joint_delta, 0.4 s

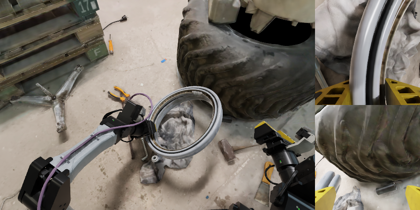R joints -35 39 43 -21 -26 23, 260 -390 311, 96 -13 -25, -24 -84 -49, 77. L joints -32 107 76 -31 20 -46, 348 14 108, 21 -52 -83, 9 -83 55, 31. Camera 65 -17 839, 50 -1 -87, -3 -100 -1

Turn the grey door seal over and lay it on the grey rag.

R504500489563489520501 L503471499559555487485
